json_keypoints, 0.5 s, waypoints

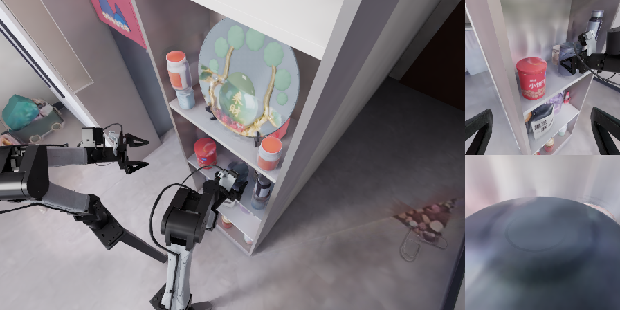R 469 -43 80, 96 7 -27, 7 -100 0, 86. L 274 260 186, 77 -60 -19, -61 -79 1, 98. Camera 138 -305 921, 40 35 -85, 66 -75 0
{"right": {"points": [353.4, -51.3, 111.9, 465.1, 9.7, 80.0, 472.6, -95.9, 80.0]}, "left": {"points": [181.6, 332.7, 208.6, 238.2, 213.6, 186.1, 310.7, 306.9, 185.1]}}

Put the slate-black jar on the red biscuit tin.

{"right": {"points": [359.6, 9.2, 235.8, 453.1, 91.9, 207.2, 484.4, 7.8, 206.9]}, "left": {"points": [181.6, 332.8, 208.6, 238.2, 213.7, 186.0, 310.8, 307.0, 185.0]}}
